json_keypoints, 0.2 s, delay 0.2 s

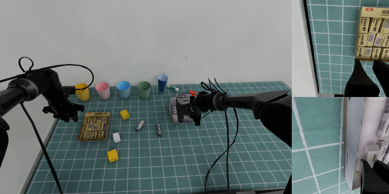R 415 -212 24, 37 -17 -91, 93 5 37, 14. L 336 352 122, 1 1 -100, 4 -100 -1, 28. Camera 25 49 603, 66 -3 -75, -3 -100 1
{"right": {"points": [369.8, -191.7, 133.6, 398.9, -213.1, 17.9, 430.2, -211.5, 30.4]}, "left": {"points": [335.3, 350.6, 242.3, 336.7, 327.5, 122.1, 335.0, 375.8, 122.5]}}

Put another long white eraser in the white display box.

{"right": {"points": [369.8, -191.8, 133.6, 392.9, -213.4, 15.5, 436.3, -211.3, 32.8]}, "left": {"points": [335.3, 350.3, 242.1, 336.7, 327.7, 121.9, 335.1, 375.2, 122.3]}}
